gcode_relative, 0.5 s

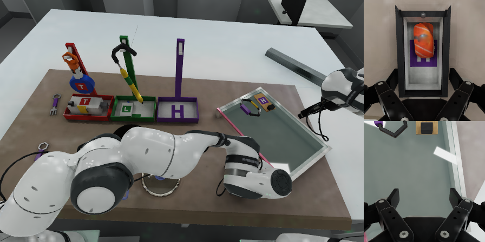R 529 -564 213, 23 11 -97, 43 -90 0, 80. L 259 -282 20, 26 2 -97, 10 -100 0, 88. Camera 5 0 851, 57 -2 -82, 4 -100 5

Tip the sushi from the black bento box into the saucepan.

T1 G91 G1 X0.3 Y-0.2 Z-0.1 A0.0 B0.0 C0.0 S79.5
T2 G91 G1 X-0.4 Y0.1 Z-0.1 A0.3 B-0.2 C0.2 S45.6
